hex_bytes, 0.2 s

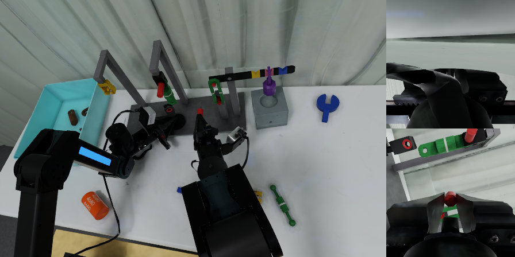R -130 548 353, -22 -5 97, 26 -97 1, 16. L -244 664 450, 78 14 61, -62 1 79, 13. Camera 705, -22 84 50, 97 26 0

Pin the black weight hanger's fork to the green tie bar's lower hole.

800800800800800800FFF7FE7E38449177F8818FFF
